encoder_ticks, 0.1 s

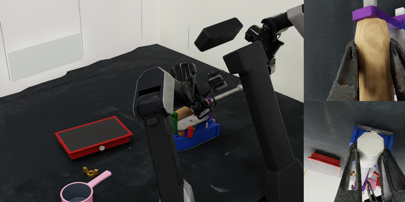R joints -15 77 -70 47 35 81, 306 -300 127, 27 43 -86, -96 8 -26, 20. L joints -57 106 -77 -9 6 68, 321 -98 125, 35 -75 -57, -82 5 -57, 30. Camera -491 881 843, 64 -60 -49, -68 -73 0
1879,2923,1248,2588,2446,2966,20,1399,3253,1174,1945,2117,2823,30

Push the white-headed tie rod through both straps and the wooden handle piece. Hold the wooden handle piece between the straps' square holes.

1900,2918,1255,2579,2439,2984,0,1396,3254,1173,1944,2116,2821,13
